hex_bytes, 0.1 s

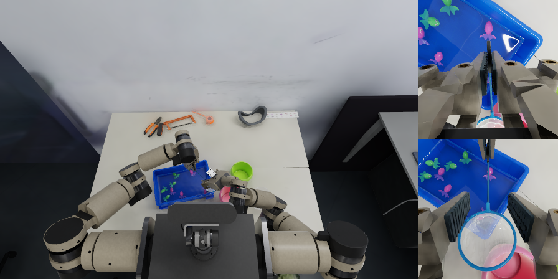R -28 1060 435, -40 83 40, 71 0 71, 43. L -97 1089 504, 7 100 2, 71 -6 70, 4. Camera 1241, -1 85 52, 100 2 0

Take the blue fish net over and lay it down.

80080080080080080079B800800800800800800FBB
